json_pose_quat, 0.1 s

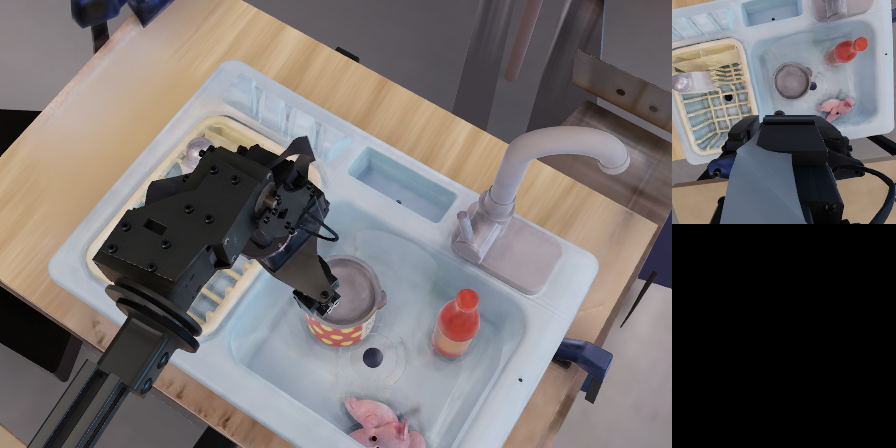R 269 15 201, 15 -2 -99, -17 -99 -1, 51. Camera 110 -136 738, 35 24 -91, 56 -83 0
{"arm": {"position": [0.269, 0.015, 0.201], "rotation": [0.004, 0.994, -0.086, 0.074], "gripper": 0.051}}

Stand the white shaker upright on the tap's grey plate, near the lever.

{"arm": {"position": [0.282, 0.049, 0.195], "rotation": [0.007, 0.988, -0.058, 0.143]}}
